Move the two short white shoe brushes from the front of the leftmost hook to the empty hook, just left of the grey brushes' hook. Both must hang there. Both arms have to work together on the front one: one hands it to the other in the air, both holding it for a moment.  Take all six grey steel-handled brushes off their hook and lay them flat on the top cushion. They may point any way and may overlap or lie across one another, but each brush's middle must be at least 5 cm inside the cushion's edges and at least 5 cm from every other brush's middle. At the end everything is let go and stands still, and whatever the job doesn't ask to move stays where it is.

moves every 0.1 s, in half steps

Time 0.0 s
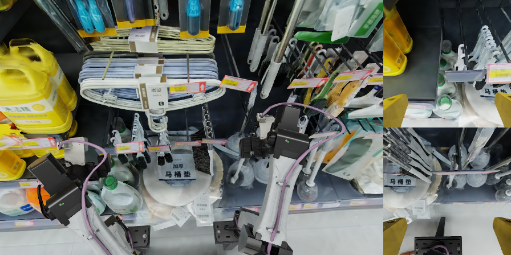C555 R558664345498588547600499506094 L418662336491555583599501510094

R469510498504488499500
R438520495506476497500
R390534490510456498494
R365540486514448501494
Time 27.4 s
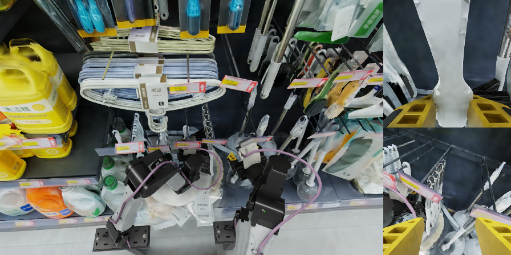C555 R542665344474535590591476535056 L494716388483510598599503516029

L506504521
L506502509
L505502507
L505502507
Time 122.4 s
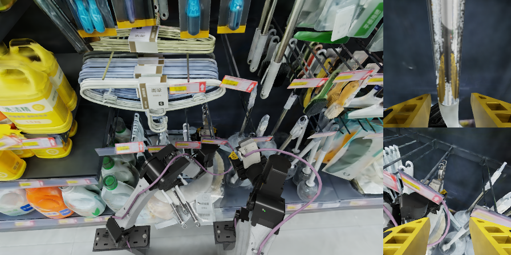C555 R541665344474535590590476536043 L518718405504506600600492496043

hold
hold
hold
hold
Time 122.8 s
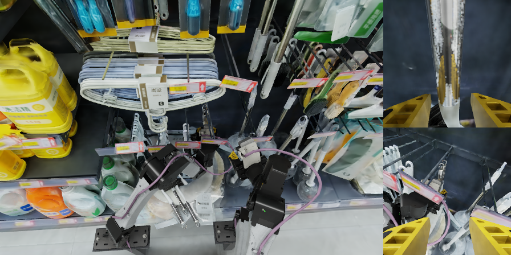C555 R541665344474535590590476536043 L518718405505506600600493496043

L500500500500500498460
L500500500500500498460
L500500500500500498477
L502500500500500498480
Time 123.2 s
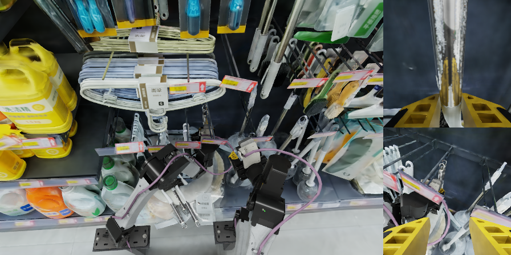C555 R541665344474535590590476536043 L518718406504506600600493496021

L502500500500500498480
L502500498500500500480
L503494495499500496490
L504490491499498494490
L513486473499498484490
L521482458499494474490
L523482435499494474490
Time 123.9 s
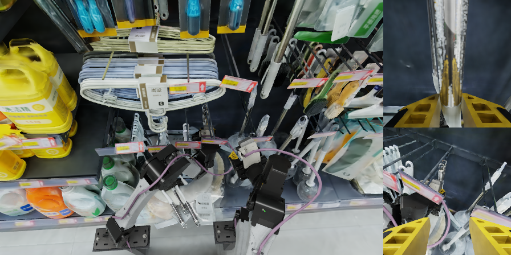C555 R541665344474535590590476536043 L520718403504506600599487496021

L521480417500494476490
L513482404499494484490
L508482399498494490490
L506484399497494494490
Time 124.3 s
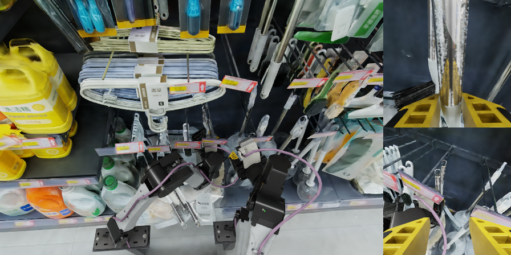C555 R541665344474535590590476536043 L524717390503506600598480498021

L504486400497496496490
L504488412493498497490
L502492424492500499490
L498494435490498502490
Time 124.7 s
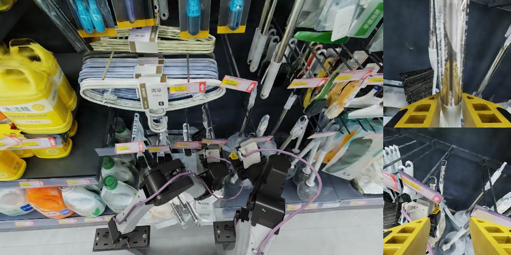C555 R541665344474535590590476536043 L526716378503509600597478499021

L497494442491498504490
L497488442491500504490
L498482443491500504490
L493484442491500506490
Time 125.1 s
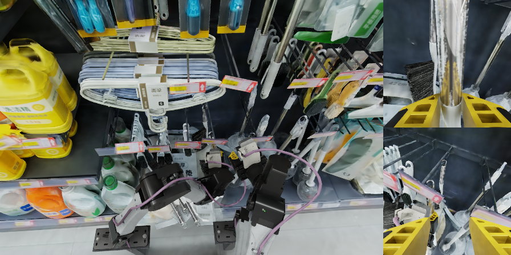C555 R541665344474535590590476536043 L527715371503513599598478500021

L489488443489498506490
L495480442492500501490
L504470442496504499490
L502472457
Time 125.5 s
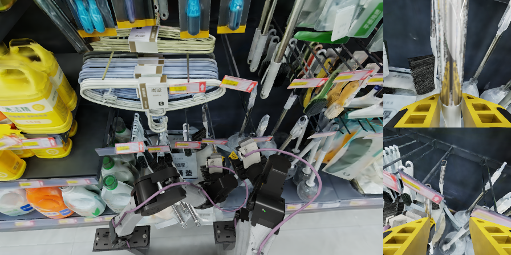C555 R541665344474535590590476536043 L527714364504517598598478500021

L500476469
L498480480
L499480482
L499480482
